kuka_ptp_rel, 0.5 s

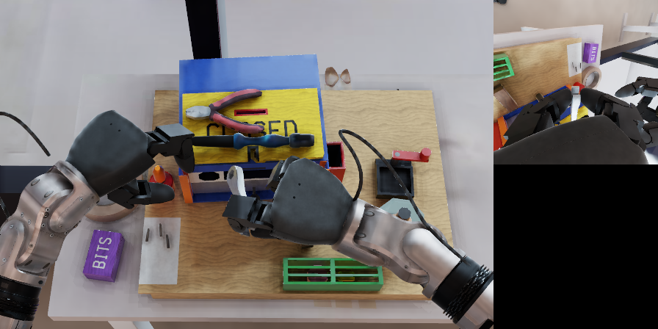R joints -48 -48 53 -4 -28 -21 -19, 278 20 190, 12 62 -78, 0 78 62, 9, tips -10 69 124, -10 87 122, -47 34 57. L joints -31 53 -15 1 10 -19 -18, 323 106 210, -6 -67 -74, 62 -61 49, 26, tips 25 60 120, 28 93 125, 51 33 44. Camera 3 2 892, 45 3 -89, 4 -100 -1

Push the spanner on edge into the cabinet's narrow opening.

R: PTP_REL {A1 -2.59, A2 7.55, A3 10.54, A4 -5.90, A5 -24.76, A6 13.90, A7 14.34}
R: GRIP(0.0)
L: PTP_REL {A1 28.38, A2 10.05, A3 21.41, A4 -11.33, A5 -6.20, A6 19.98, A7 3.17}
L: GRIP(32.3)
L: SET_index({index_x 0.3, index_y 0.9, index_z 0.2})
